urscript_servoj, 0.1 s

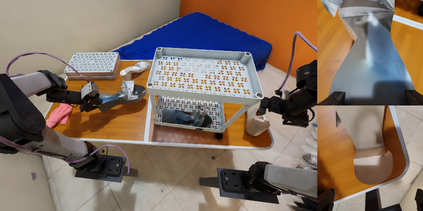R joints -18 81 62 -68 2 4, 232 -390 135, 5 -6 -100, -36 -93 3, 89. L joints 35 92 57 -64 47 102, 264 347 121, 33 -65 -68, -89 -45 0, 44. Camera -28 11 620, 50 10 -86, 11 -99 -5
servoj([-0.3111, 1.4059, 1.0875, -1.1811, 0.0407, 0.0642]) # right
rq_move(2) # right
servoj([0.6111, 1.6130, 0.9990, -1.1160, 0.8155, 1.7830]) # left
rq_move(130) # left

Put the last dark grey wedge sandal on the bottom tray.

rq_move(0) # right
servoj([0.5325, 1.6158, 1.0954, -1.2896, 0.8713, 1.8650]) # left
rq_move(255) # left
